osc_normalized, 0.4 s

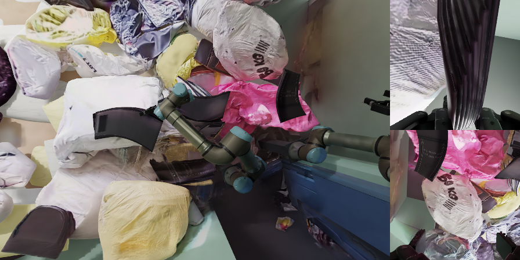R 369 -215 846, 47 -1 -88, 2 100 0, 88. L 656 726 364, -3 99 -10, -20 9 98, 29. Camera 532 554 1496, -7 -8 -99, -34 -94 10

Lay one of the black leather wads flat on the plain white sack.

[0.000, 0.000, 0.000, 0.000, 0.000, 0.000, -1.00, 0.003, 0.001, 0.001, 0.000, 0.000, 0.000, 1.00]
